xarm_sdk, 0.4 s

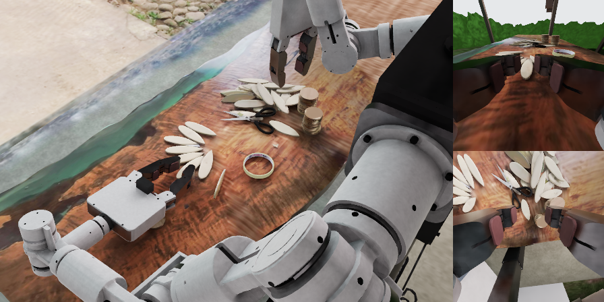R 424 -274 181, 1 0 -100, -32 -95 -1, 75. L 539 68 30, -1 -98 -21, -100 1 -3, 42. Camera -55 689 1021, 40 -55 -74, -81 -59 0
right.set_servo_cartesian([424.3, -273.7, 181.0, -179.7, -0.3, -18.8])
right.set_gripper_position(629)
left.set_servo_cartesian([539.3, 67.7, 29.5, -172.6, -77.8, -98.0])
left.set_gripper_position(347)

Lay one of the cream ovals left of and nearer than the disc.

right.set_servo_cartesian([424.6, -273.9, 181.1, -179.7, -0.3, -18.8])
right.set_gripper_position(618)
left.set_servo_cartesian([541.5, 70.1, 25.3, -172.6, -77.9, -97.9])
left.set_gripper_position(345)
